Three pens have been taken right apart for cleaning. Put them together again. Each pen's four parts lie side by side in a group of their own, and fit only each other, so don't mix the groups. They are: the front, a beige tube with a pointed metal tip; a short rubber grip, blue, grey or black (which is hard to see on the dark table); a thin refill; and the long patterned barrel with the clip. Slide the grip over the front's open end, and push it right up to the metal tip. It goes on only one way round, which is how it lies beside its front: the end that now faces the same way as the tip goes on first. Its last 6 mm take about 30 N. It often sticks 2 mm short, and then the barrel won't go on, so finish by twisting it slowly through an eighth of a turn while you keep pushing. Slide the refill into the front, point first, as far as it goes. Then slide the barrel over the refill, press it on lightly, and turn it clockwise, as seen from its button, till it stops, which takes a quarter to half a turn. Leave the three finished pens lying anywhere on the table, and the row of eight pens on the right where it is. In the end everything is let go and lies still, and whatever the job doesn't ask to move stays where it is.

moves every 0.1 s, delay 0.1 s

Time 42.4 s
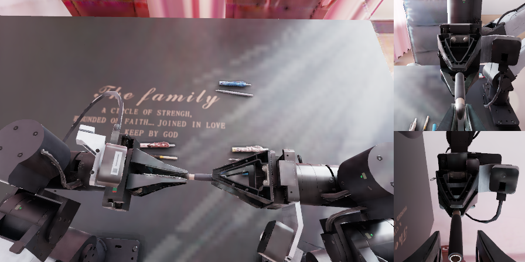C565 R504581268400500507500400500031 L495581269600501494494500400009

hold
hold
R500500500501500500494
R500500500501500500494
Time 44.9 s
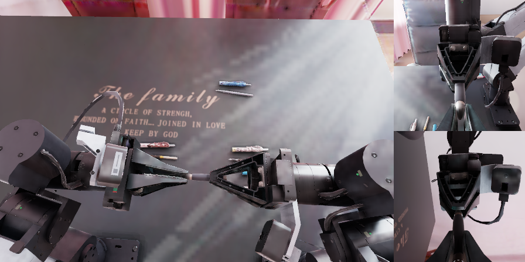C565 R504582268400500506500400501009 L495581269600501494494501400009

R500500500500500500500 L500500500500500500492
R500500500500500500500 L500500500
R503500503 L497500503
R503500503 L498500502
R503500502 L498500502
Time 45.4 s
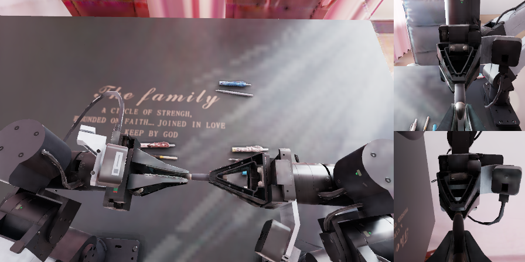C565 R503582268400500506500400501009 L495581269600501494494501400009

R503499500
R503499499
R501499497501498500500 L500499497500503500492
R499499495500497500500 L502499495500504500492
R497499494500496500500 L503499493500505500492
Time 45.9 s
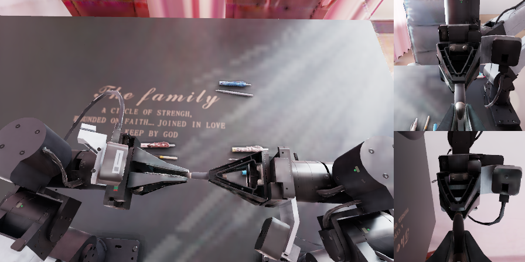C565 R503582269400500505500400501009 L495581270600501494494501400009

R496499492500495500500 L504500491500506500492
R496500492500495500500 L503500491500505500492
R496500492500495500500 L504500491500506500492
R495499491499495500500 L504500490500506500492
R495499490499494500500 L505499490500506500492
R494499490499494500500 L505499489500507500492
R494499490499494500500 L506499488500507500492
R493499489499493500500 L506499488499507500492
R493499489499493500500 L506499487499508500492
R493499489499493500500 L506499487495508500492
R493499489499493500500 L506499488490507501492
R493499489499493500500 L506499488485507501492
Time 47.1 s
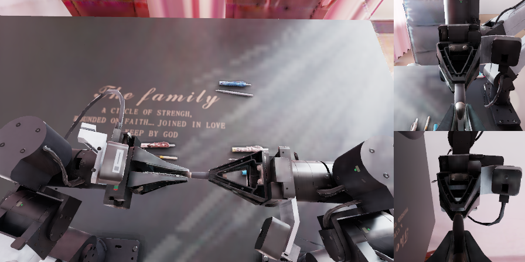C565 R503582269400500505500400501009 L495581270600501494494501400009

R493499489499493500500 L506500488482507502492
R493499489499493500500 L506500488480507502492
R493500489499493500500 L506500488480507502492
R494499490499494500500 L506500489480507502492
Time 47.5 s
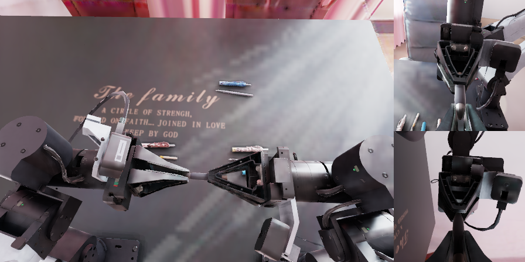C565 R503582269400500504500400501009 L496581269600501493493486401009

R494499490500495500500 L506500490479506502492
R494500491501495500500 L506500490478506502492
R494500491501495500500 L506500490477506503492
R494500492501495500500 L505500490476505503492
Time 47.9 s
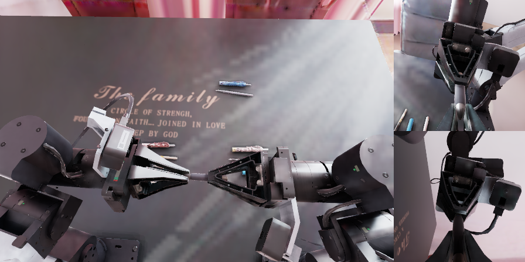C565 R503582268400500503500400503009 L496581269600501492493472404009

R494500492501495500500 L505500491476505503492
R494500492501496500500 L506500491475505503492
R495500493502496500500 L506501491475505503492
R495500493502496500500 L506500492475505503492
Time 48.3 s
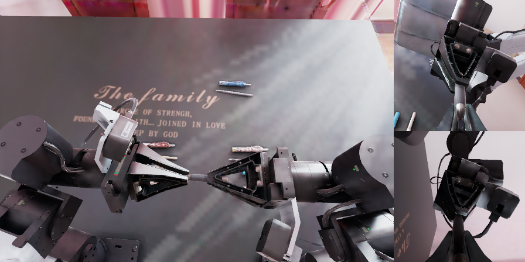C565 R503582268400500502500400503009 L496581269600501491493457410009

R495500493502496500500 L506500492475505503492
R495500493502496500500 L506501492475504503492
R495500493502497500500 L505501492475504503492
R495501493502497500500 L505501492475504503492
